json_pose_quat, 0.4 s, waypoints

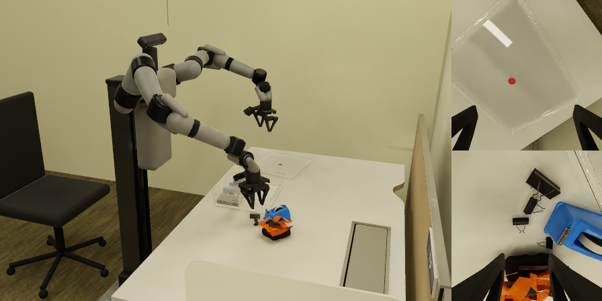R 507 -178 85, 15 0 -99, 59 80 9, 41. L 362 413 196, 0 0 -100, -71 70 0, 89. Camera 943 -1638 850, -34 88 -34, 93 36 0
{"right": {"position": [0.507, -0.178, 0.085], "rotation": [0.072, 0.312, 0.947, 0.025], "gripper": 0.041}, "left": {"position": [0.362, 0.413, 0.196], "rotation": [0.002, -0.388, 0.922, -0.001], "gripper": 0.089}}

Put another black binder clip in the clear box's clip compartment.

{"right": {"position": [0.506, -0.180, 0.016], "rotation": [0.072, 0.310, 0.948, 0.025], "gripper": 0.040}}
